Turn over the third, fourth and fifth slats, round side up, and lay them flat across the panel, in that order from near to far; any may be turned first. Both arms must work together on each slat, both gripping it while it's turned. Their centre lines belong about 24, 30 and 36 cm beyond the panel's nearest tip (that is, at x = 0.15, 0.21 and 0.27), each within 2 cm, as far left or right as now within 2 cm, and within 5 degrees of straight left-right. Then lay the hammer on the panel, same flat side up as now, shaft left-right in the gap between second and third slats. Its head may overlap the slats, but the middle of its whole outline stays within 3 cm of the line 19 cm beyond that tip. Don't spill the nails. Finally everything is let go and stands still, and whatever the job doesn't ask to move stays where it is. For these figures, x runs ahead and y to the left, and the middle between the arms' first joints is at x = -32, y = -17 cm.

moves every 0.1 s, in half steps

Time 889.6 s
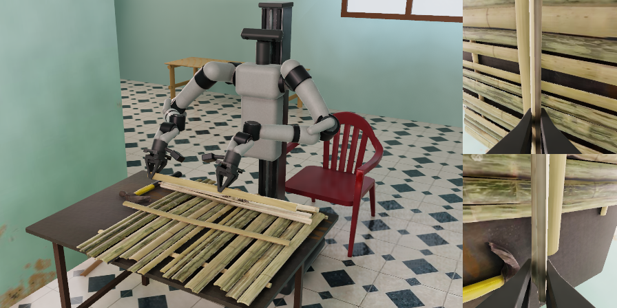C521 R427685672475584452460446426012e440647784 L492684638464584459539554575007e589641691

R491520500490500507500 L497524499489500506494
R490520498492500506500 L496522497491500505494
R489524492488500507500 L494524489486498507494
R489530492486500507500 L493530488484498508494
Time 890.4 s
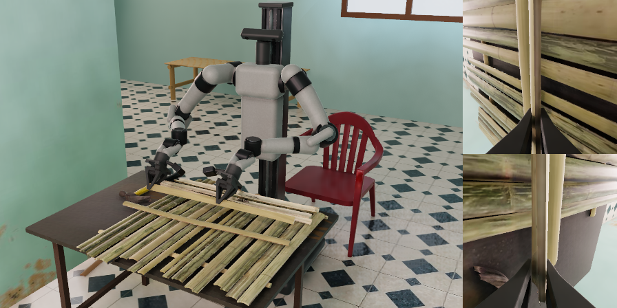C521 R426694670468572439466431436012e445653788 L490693636458572445534569564006e590649697

R490530494481500510500 L495532491481500512494
R492530493482500509500 L498536492482500509494
R492530493484500508500 L497534495484498508494
R489528492485502510500 L495532491484498508494
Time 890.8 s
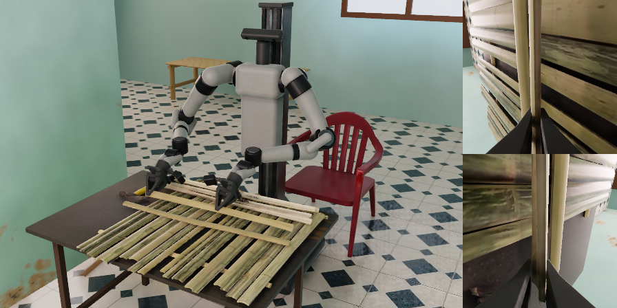C521 R424701668464561429471421446012e449659789 L489700634454561435529579554007e589655701

R491522496489502508500 L498524492489498508494
R495516498496500505500 L500520496496500505494
R496516502 L501516497
R496514502 L500512496498498501507
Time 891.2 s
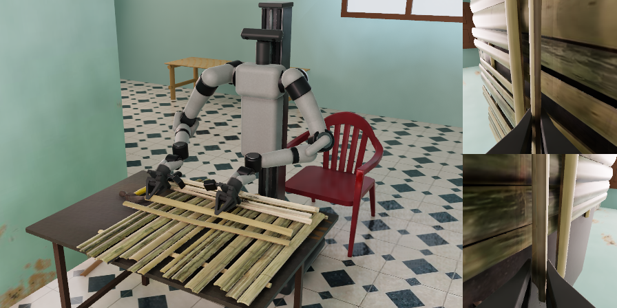C521 R424704668463558428473419449012e452661789 L489703634452558434527581551006e588658703

R496514502 L503512496
R496508500499500503514 L500508496499498503514
R495506498499500503505 L502504495499500503510
R500504509502500499500 L506500503500500500506
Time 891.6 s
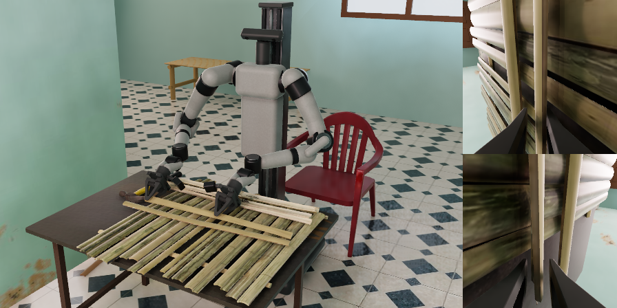C521 R424705667462557427473418449018e452661789 L489704633452558433527582551016e587658704

R508504520504500498500 L511498517502500499500
R512500527509502495500 L514500527508498498500
R508510537515502494500 L512502532513500495500
R509510534515502494500 L513504529513500495500e516484492
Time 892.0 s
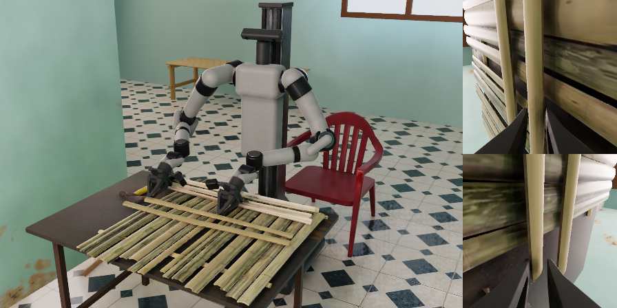C521 R425702671463561430472421446016e450659791 L491704638454562436529578555016e590657704

R511506533514502493500 L513500525513500495500
R515506533517502489500 L513492520515502494500
R518506534519500488500e475470513 L510484519515502494500
R519508535518500486500e474468511 L512488523515502494500
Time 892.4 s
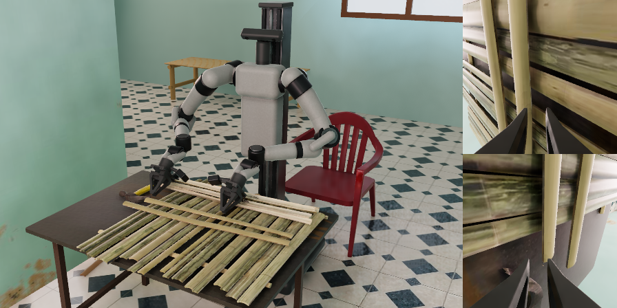C521 R427702675465568435469427440016e448656794 L494704641457569442532572562016e593653702

R516510530515502490500 L509494522513502495500
R512502527515502490500 L511494521513502495500
R516502530519502488500 L511492521518502495500
R517502532520502487500 L512490523518502495500
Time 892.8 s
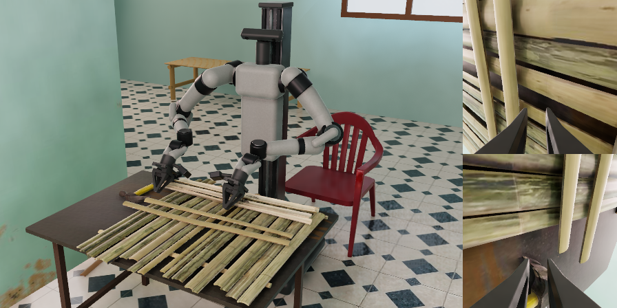C521 R430701681469577444464436432016e444652795 L496703646459578452536562570016e595650700

R517502532518502486500 L513488520517502493500
R513506525512502489500 L509492513512500496500
R511506526515502490518e478466498 L506490515512500496518
R513504529520502487518e474458493 L509492522518502495518
